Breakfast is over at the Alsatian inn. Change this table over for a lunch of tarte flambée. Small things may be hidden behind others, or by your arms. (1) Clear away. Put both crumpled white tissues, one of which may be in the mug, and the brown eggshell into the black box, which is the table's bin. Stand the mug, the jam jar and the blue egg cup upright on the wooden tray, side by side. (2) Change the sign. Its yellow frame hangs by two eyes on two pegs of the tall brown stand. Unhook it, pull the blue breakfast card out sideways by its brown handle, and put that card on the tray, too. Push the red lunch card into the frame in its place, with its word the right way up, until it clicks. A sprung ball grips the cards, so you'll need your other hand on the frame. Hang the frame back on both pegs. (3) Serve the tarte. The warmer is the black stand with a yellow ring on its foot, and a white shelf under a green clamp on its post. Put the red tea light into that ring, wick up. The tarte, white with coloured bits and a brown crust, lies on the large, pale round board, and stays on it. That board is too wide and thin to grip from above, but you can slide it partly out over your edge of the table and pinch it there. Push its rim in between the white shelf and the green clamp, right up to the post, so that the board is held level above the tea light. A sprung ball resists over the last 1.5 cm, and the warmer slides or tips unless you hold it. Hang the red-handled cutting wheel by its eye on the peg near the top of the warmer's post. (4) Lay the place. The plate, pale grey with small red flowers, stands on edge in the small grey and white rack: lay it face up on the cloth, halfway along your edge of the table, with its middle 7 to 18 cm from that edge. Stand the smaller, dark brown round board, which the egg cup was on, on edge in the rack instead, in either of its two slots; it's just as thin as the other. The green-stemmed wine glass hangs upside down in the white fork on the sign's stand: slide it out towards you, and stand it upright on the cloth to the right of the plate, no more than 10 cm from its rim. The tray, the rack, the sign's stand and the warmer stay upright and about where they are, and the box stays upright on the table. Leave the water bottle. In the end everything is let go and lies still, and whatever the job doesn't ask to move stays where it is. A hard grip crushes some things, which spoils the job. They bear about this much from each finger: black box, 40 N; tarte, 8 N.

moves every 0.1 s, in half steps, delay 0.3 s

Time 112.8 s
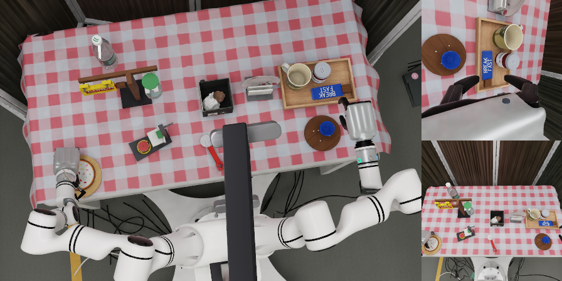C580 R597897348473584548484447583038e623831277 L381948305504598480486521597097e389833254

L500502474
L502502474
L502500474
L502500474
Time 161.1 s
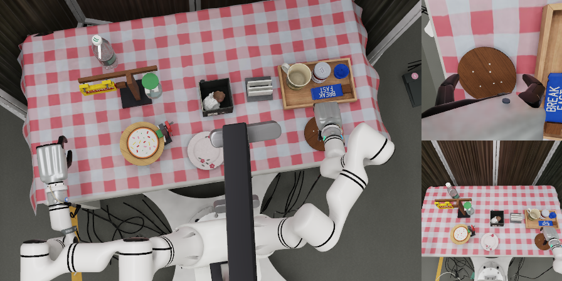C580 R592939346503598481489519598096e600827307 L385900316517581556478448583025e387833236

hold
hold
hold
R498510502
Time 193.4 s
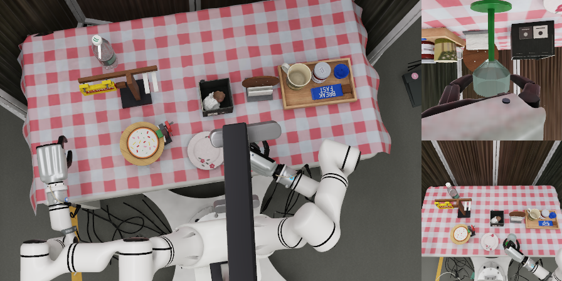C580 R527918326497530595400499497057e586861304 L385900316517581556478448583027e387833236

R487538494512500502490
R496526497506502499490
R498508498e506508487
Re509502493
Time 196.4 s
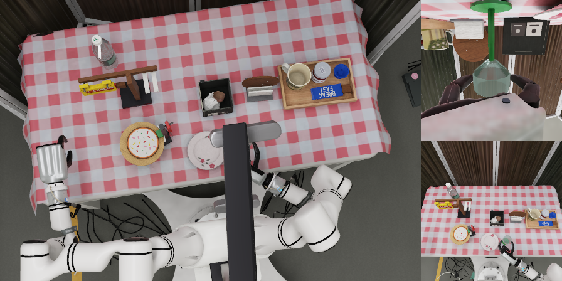C580 R523928325497507600400500497057e586877288 L385900316517581556478448583027e387833236

hold
hold
hold
R500500500502500500530
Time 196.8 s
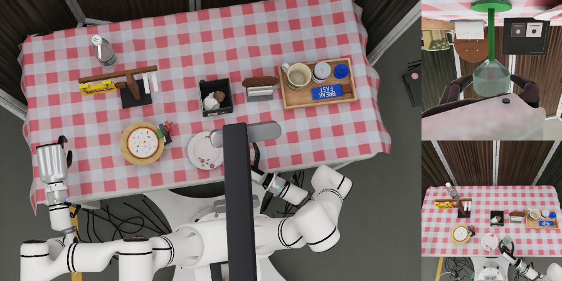C580 R523928324497508600400500497057e586877288 L385900316517581556478448583027e387833236

R500500500502500500530
R498500500500500500519
R498500498500500502506
hold
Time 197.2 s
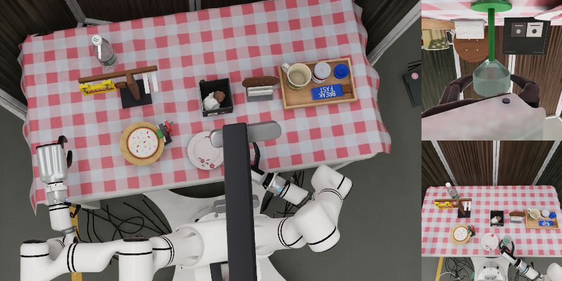C580 R523928325497507600400500497072e586877288 L385900316517581556478448583027e387833236

hold
hold
hold
hold
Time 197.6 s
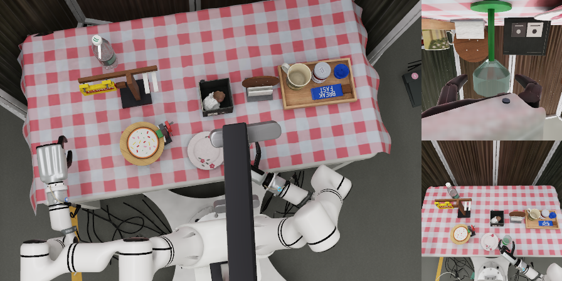C580 R523928325497507600400500497074e586878287 L385900316517581556478448583027e387833236

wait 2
R500494476
R502486450
R509462431492502509500
R518440428485508516500
R556432467475514530500
R590434509467518539500e567464487
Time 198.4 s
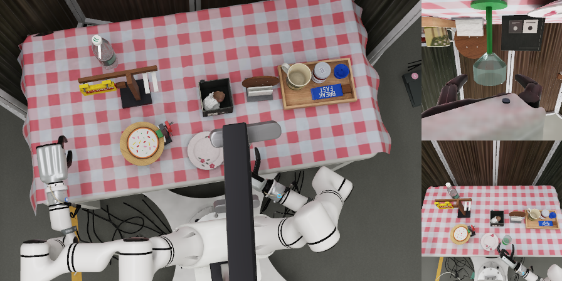C580 R523924315497507600400497498074e589877286 L385900316517581556478448583027e387833236

R612440536471522540500e571456485
R613446543469524544500
R609456550469524544500
R606464556468524546500
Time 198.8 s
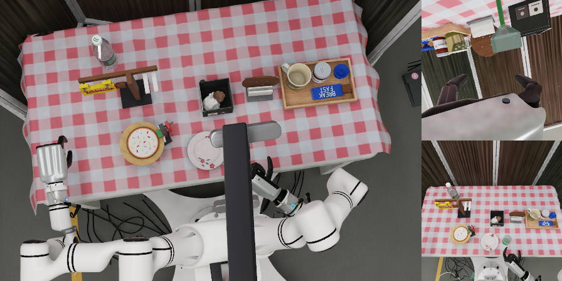C580 R538911313503530595405471512074e599871284 L385900316517581556478448583027e387833236

R602472559469524544500e559448475
R598476560467524543500e560442469
R600480561467526541500
R598482560467526543500
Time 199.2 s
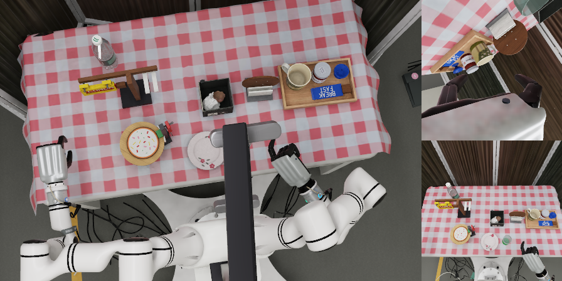C580 R556904322502553585421449534074e607864283 L385900316517581556478448583027e387833236

R594482558467524543500
R594480560467522541500e536420490
R584480554470520538500e530422489
R583484550473520530500
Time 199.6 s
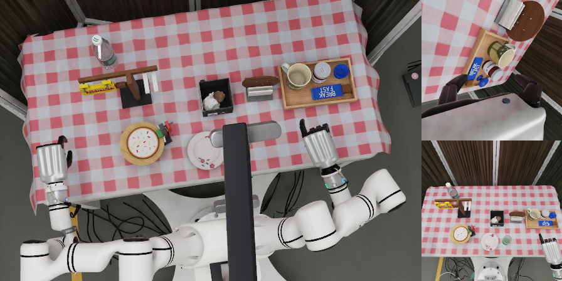C580 R575901334492573568450438561074e617852280 L385900316517581556478448583027e387833236

R566486541478514525500
R555486535483510519500
R529492519490506511500
R511496508
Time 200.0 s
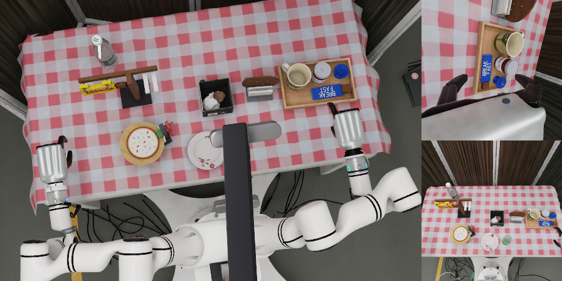C580 R593898345476583551480444581074e621837279 L385900316517581556478448583027e387833236

hold
R499498504
R499498504
hold
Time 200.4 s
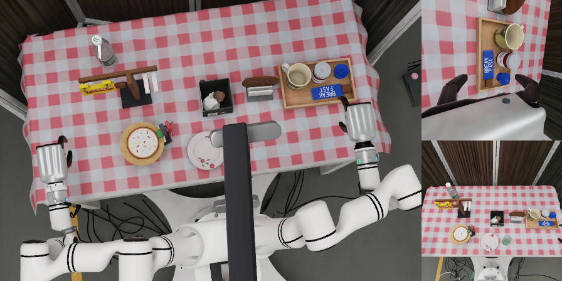C580 R597897347473584548484447584075e622832280 L385900316517581556478448583027e387833236

hold
hold
hold
hold
hold
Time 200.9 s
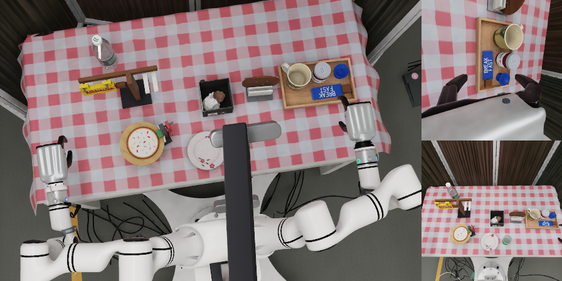C580 R596897347473584548484447583075e622832280 L385900316517581556478448583027e387833236

hold
hold
hold
hold
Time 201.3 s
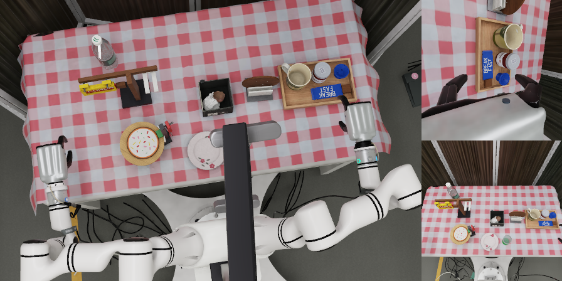C580 R596897347473584548484447583075e622832280 L385900316517581556478448583027e387833236

hold
hold
hold
hold
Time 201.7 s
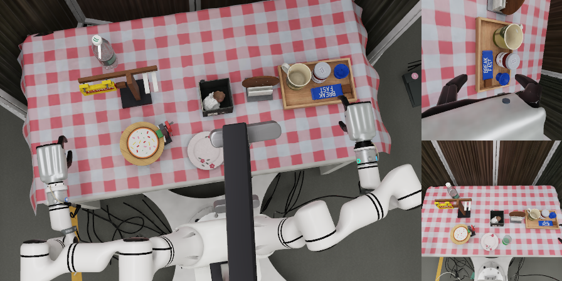C580 R596897347473584548484447583075e622832280 L385900316517581556478448583027e387833236

done
